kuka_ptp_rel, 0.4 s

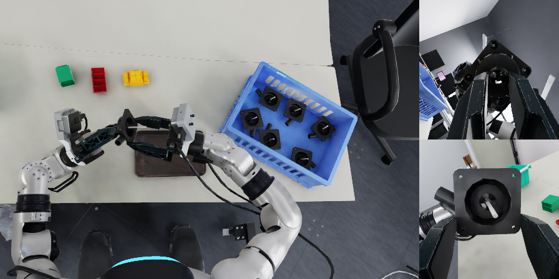R joints -52 -52 42 -5 81 15 31, 297 13 187, 23 97 -2, 90 -22 -38, 53. L joints -35 27 -3 23 -89 54 -54, 304 53 186, 32 -77 55, -45 39 81, 17. Camera 141 3 860, 20 -19 -96, -6 -98 18

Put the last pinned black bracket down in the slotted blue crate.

R: PTP_REL {A1 0.62, A2 -4.06, A3 -1.51, A4 -0.61, A5 2.24, A6 0.74, A7 2.13}
R: GRIP(11.7)
L: PTP_REL {A1 1.78, A2 3.16, A3 -0.82, A4 1.97, A5 3.16, A6 -0.63, A7 -7.29}
L: GRIP(40.4)
